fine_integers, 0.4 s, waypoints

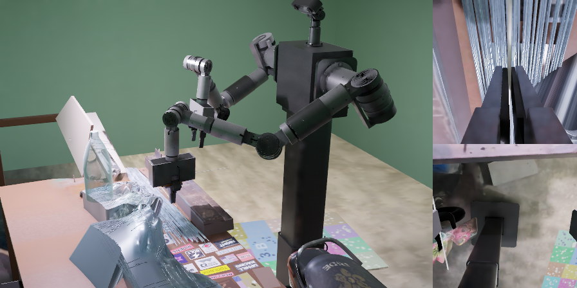R 444 -94 166, 14 1 -99, 4 -100 -1, 80. L 628 192 74, -1 -10 -100, 100 9 -2, 2. Camera 1031 1739 857, -32 -88 -34, -94 34 0
44387,-9447,16649,-31247,-667,-2146,8000,62809,19233,7399,20704,22773,-1206,180

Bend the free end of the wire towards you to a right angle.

44432,-9436,16729,-31217,-734,-2124,7999,62859,19149,4089,20307,22513,-1857,0
